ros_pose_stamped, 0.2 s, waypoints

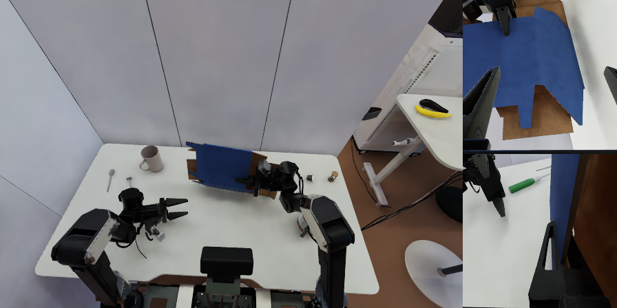R 385 -26 159, 11 99 -6, 98 -12 -14, 2. L 284 166 104, 28 -95 -12, -4 12 -99, 96. Camera -45 -3 853, 62 1 -78, 5 -100 3
right_pose: {position: {x: 0.3846, y: -0.0264, z: 0.1594}, orientation: {x: -0.574, y: -0.447, z: -0.478, w: 0.492}}
right_gripper: {position: 0.0025}
left_pose: {position: {x: 0.2842, y: 0.1657, z: 0.1041}, orientation: {x: -0.107, y: 0.742, z: -0.655, w: 0.094}}
left_gripper: {position: 0.0964}

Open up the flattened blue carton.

right_pose: {position: {x: 0.3843, y: -0.0301, z: 0.1497}, orientation: {x: -0.531, y: -0.503, z: -0.471, w: 0.494}}
right_gripper: {position: 0.0000}
left_pose: {position: {x: 0.2840, y: 0.1655, z: 0.1041}, orientation: {x: -0.107, y: 0.742, z: -0.656, w: 0.093}}
left_gripper: {position: 0.0972}
